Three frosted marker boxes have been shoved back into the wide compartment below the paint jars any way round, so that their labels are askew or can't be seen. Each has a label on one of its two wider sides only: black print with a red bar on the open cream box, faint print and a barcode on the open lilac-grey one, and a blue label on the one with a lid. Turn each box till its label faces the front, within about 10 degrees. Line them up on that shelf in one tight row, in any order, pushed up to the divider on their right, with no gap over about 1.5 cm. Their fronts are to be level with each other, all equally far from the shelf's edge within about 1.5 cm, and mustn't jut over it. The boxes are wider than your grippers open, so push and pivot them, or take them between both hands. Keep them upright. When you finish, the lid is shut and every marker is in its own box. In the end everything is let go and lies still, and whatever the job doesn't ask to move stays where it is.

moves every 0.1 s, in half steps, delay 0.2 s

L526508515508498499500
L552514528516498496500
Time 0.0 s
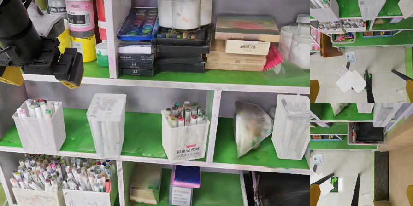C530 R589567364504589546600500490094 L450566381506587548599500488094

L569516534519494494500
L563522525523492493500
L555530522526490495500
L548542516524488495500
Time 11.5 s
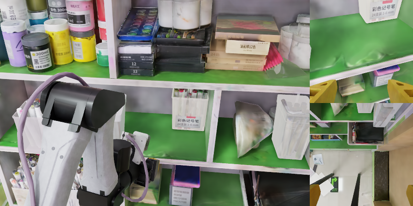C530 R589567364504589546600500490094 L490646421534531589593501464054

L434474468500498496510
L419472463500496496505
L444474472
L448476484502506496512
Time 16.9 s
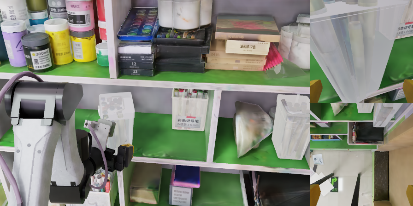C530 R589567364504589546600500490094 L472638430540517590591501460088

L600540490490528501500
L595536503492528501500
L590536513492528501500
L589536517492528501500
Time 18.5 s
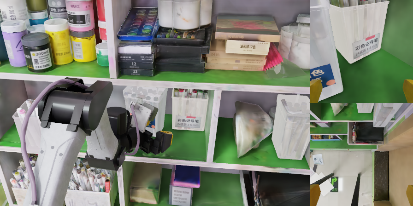C530 R589567364504589546600500490094 L503639447568518571573499431088

L486524471496506502500
L487518473496506502500
L489514473498506502500
L489510475498506502500
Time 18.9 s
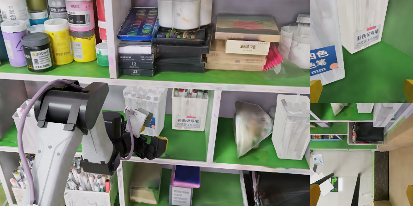C530 R589567364504589546600500490094 L500641445568520571573497431088

L493506479500506502500
L498504480500506502500
L502504482500506502500
L504506481500506502500
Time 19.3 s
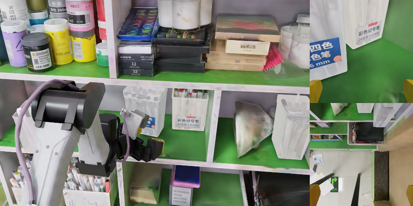C530 R589567364504589546600500490094 L497642444568521570572497431088

L504506481500506502500
L504506481
L502504486
L501500492
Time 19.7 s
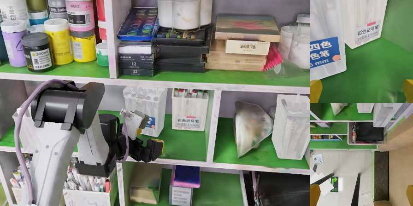C530 R589567364504589546600500490094 L498643443569521570572497430088

hold
hold
hold
hold
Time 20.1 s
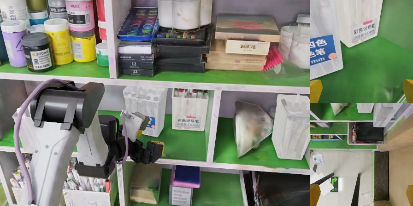C530 R589567364504589546600500490094 L498643441570521568570497429088

hold
L471502510502498500500
L444502521504496498500
L427504527503496496500
L428508539503498496500
L439510548503502496500
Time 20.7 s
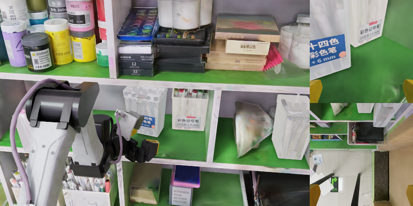C530 R589567364504589546600500490094 L492642443569519570572498430088

L444522555503504496500
L466540532498506496500
L481548541494508497500
L491546558495512495500
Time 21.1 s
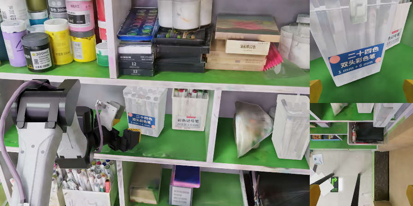C530 R589567364504589546600500490094 L479637451567513573573501432088

L496538553498510496500
L518538546497508494500
L546540547495508495500
L545544537493506495500
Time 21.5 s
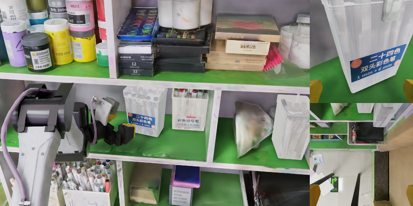C530 R589567364504589546600500490094 L477638460570511570571501429088

L553546520491506495500
L556546513491504495500
L553546518489498495500
L549546524490494497500
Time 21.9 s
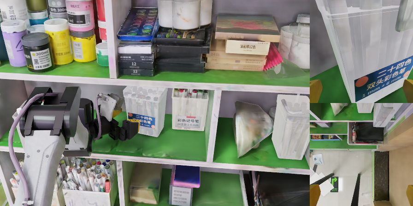C530 R589567364504589546600500490094 L481638465572508568568502427088

L547546539488482497500
L547546553490472497500
L549546553490468497500
L546546547492468497500
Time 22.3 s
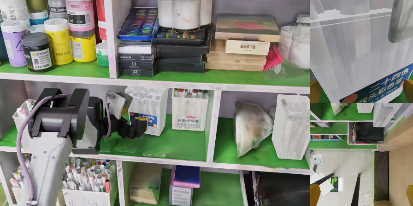C530 R589567364504589546600500490094 L488638468572508569569501428088

L539548536490470497500
L540548527490474497500
L537548522490478497500
L534548518492482497500
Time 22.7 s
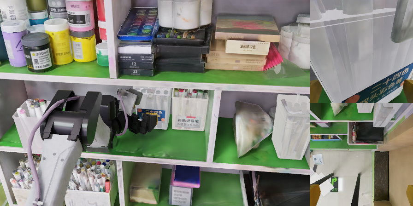C530 R589567364504589546600500490094 L493638475562508578578501438088

L509548511492490497500
L487548506492494499500
L472548481492496499500
L461548458490496499500
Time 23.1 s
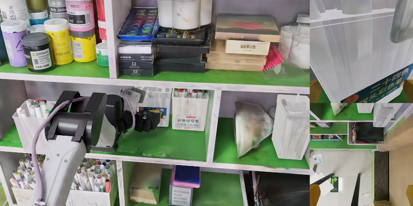C530 R589567364504589546600500490094 L493638477556508582583501444088

L446550438486494500500
L442522436492494499500
L447484442
L465476462
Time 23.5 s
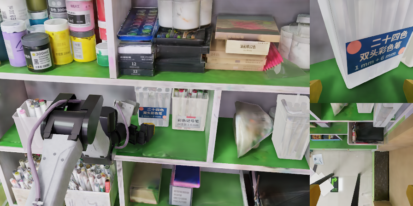C530 R589567364504589546600500490094 L487646469554513583584498446088

L465486458500498500500
L462498448
L452504437496496500500
L463502458
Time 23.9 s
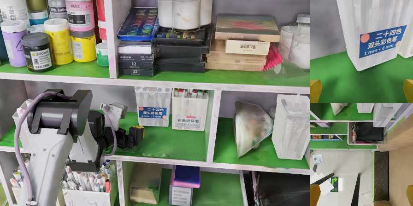C530 R589567364504589546600500490094 L479643460552511585585499448088

L463500458
L460496452
L449498442500498500500
L461500462
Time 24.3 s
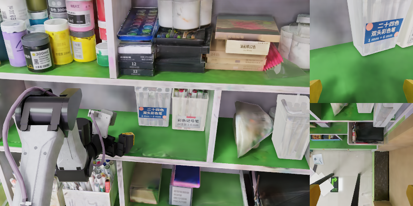C530 R589567364504589546600500490094 L471643451550512586586498450088

L463502462
L459500457500500500500
L445500446
L459502463
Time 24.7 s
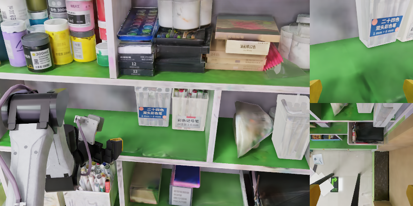C530 R589567364504589546600500490094 L463643444548512587587498452088

L461502464498500500500
L457500461
L444498452500500500500
L456500467
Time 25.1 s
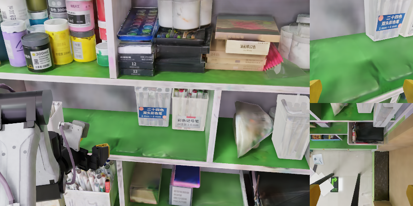C530 R589567364504589546600500490094 L454642436546512588588498453088

L458502469
L452502468500502500500
L439500463
L452500474500500500500
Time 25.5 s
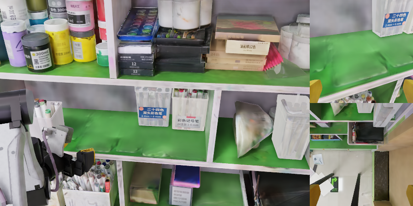C530 R589567364504589546600500490094 L444642430544512589590497456088

L455500481
L450502484
L434502484
L447496492
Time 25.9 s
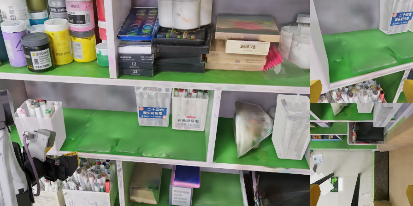C530 R589567364504589546600500490094 L434642426543512590590497457088

L447488508506504503500
L440490517506506501500
L426490521506506503500
L439496515
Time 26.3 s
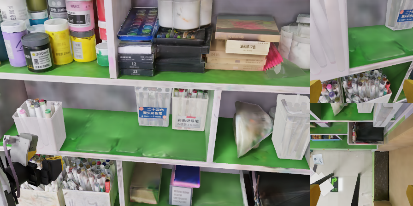C530 R589567364504589546600500490094 L423642423542513590591495458088

L452504518
L460510523
L459512527
L458520519
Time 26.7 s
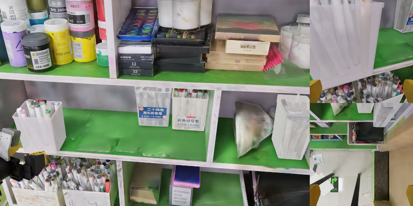C530 R589567364504589546600500490094 L412639426542511590591498458088

L471530514
L481536512495502495500
L485538512495502495500
L483538512495502493500
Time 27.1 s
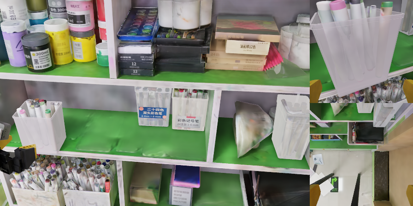C530 R589567364504589546600500490094 L406636429543510590590501457088

L481536512495500493500
L481536512495500493500
L483538512493500493500
L485538510493500491500
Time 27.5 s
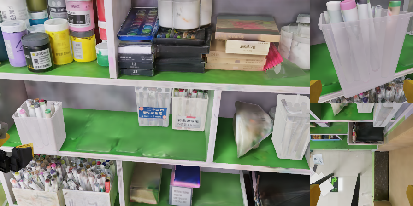C530 R589567364504589546600500490094 L403636431543509590590502457088

L491538507493500493500
L495538505493500493500
L498538504493500491500
L498538504493500493500
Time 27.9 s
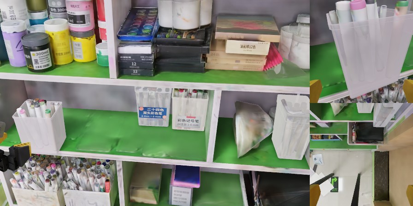C530 R589567364504589546600500490094 L401636431543508590590502457088

L498538504493500493500
L498536504493500493500
L500532502493500493500
L500518502495500495500
L498506502
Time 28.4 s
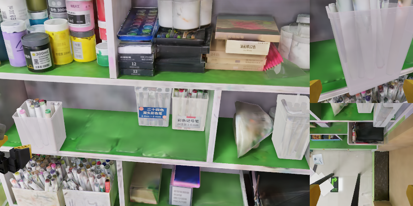C530 R589567364504589546600500490094 L401640432543509590590500457088

hold
hold
hold
hold
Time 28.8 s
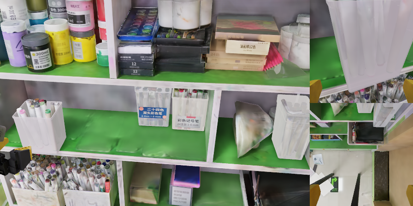C530 R589567364504589546600500490094 L401641432543510590590498457088

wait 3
L517504524
L534508550500496500500
L537510556
L541508554
L529504543500492502500
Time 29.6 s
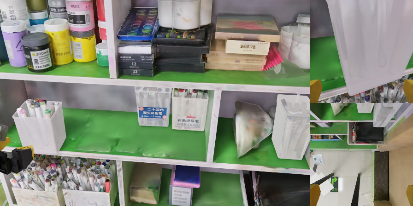C530 R589567364504589546600500490094 L403642435543510590590497457088

L522498536502488502500
L526498531502488502500
L538500530500478500500
L550502526498470500500
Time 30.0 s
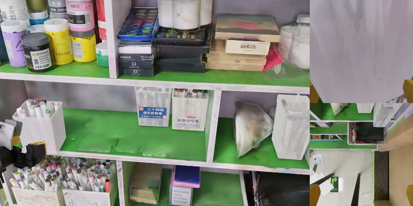C530 R589567364504589546600500490094 L409643441542510590591497458088

L560508527496460498500
L560506529496452497500
L552496534498448496500
L543492535498444496500
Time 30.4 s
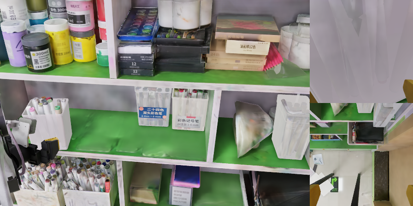C530 R589567364504589546600500490094 L416644446529509595596499470088

L530488535498440498500
L522484534500438500500
L516480532502436500500
L512478535502436502500
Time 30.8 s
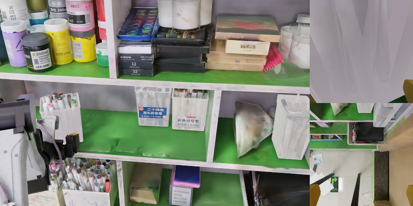C530 R589567364504589546600500490094 L426646453507512599600498493088

L507476541504436502500
L505474544506436501500
L501476544506436501500
L497482541506436501500
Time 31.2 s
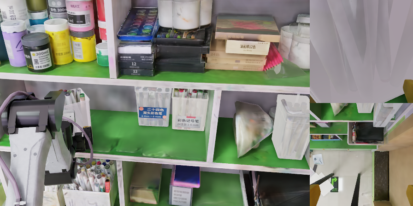C530 R589567364504589546600500490094 L432646459481514597598500519088

L493484539506436503500
L492486537506436503500
L490484535506436501500
L492484531506438501500
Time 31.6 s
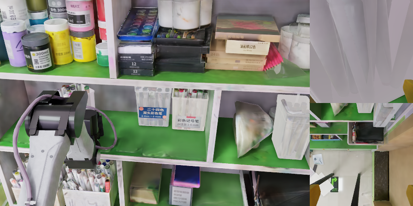C530 R589567364504589546600500490094 L435645469456513589590501544088

L489484524508444501500
L488484516508448503500
L483486474508472501500
L480488436508494501500
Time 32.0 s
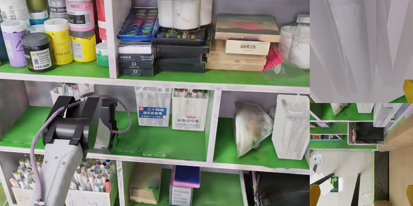C530 R589567364504589546600500490094 L435645478435513575576503565088

L480494416500514500500
L483476426496530500500
L477456446498542502500
L477456458498550502500
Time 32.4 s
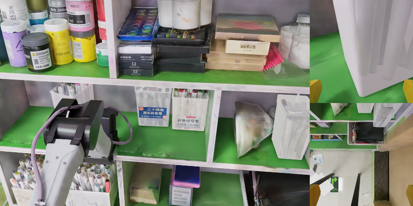C530 R589567364504589546600500490094 L433649468434511574575500567088

L480458470498554502500
L487456477500558502500
L490452487502560502500
L491452491502562504500
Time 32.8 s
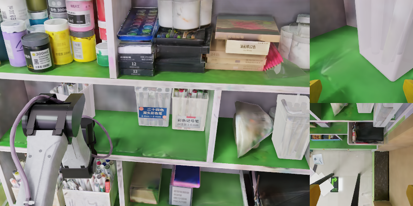C530 R589567364504589546600500490094 L427649459451515586587500549088

L490450497502562504500
L490450501504562503500
L493448505504564503500
L495450509505564505500
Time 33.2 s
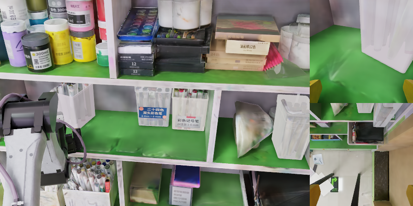C530 R589567364504589546600500490094 L420649457476518595597498525088

L494440517511564507500
L493428525515564508500
L506442517513548507500
L509458511511546507500
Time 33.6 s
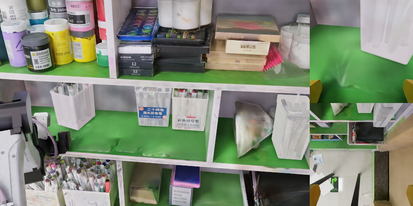C530 R589567364504589546600500490094 L415649457503520598600495498088

L509472509507544505500
L507476511507542507500
L498486504505538507500
L498496500505538505500
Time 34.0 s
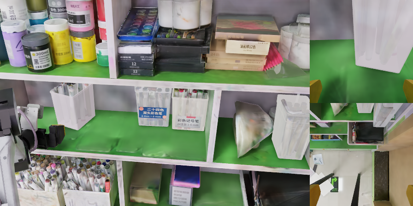C530 R589567364504589546600500490094 L413643460525517595597494476088

L498494502505540505500
L502494500507530507500
L506488499509534507500
L506492501507542507500
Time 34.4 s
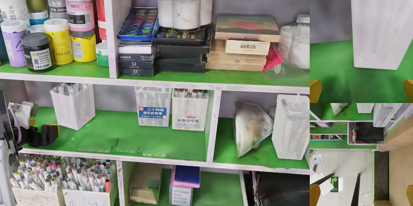C530 R589567364504589546600500490094 L411643462541518590591493460088

L506492499507544507500
L505488495513542508500
L507486493515530510500
L509486495515520508500
